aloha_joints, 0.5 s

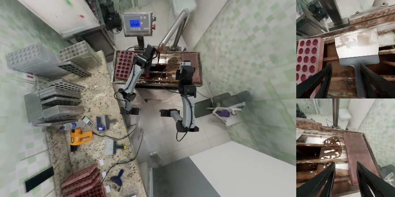R joints 6 71 83 -50 17 -6, 349 -240 343, 78 -20 -59, -5 -96 26, 48. L joints -28 120 140 -81 -22 -13, 447 65 291, 56 13 -82, -10 -97 -22, 63. Camera 42 -7 957, 12 4 -99, 6 -100 -3
[-0.490, 2.097, 2.437, -1.418, -0.389, -0.223, 0.64, 0.109, 1.235, 1.447, -0.874, 0.294, -0.111, 0.49]

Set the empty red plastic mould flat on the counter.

[-0.441, 2.158, 2.470, -1.442, -0.636, 0.079, 0.65, 0.169, 1.428, 1.627, -1.133, 0.557, -0.222, 0.71]
